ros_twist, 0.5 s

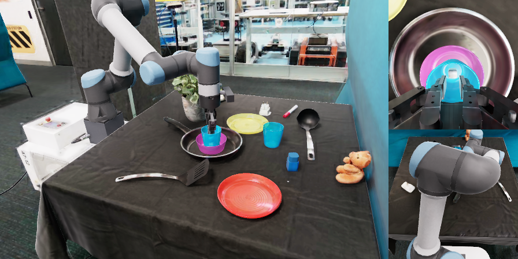R 661 -115 79, 0 0 -100, 49 -87 0, 22. Camera 994 -908 552, -40 79 -47, 90 42 -7

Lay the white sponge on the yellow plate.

twist: {linear: {x: 0.000, y: 0.008, z: 0.080}, angular: {x: 0.00, y: 0.00, z: 0.00}}
gripper: {position: 0.022}
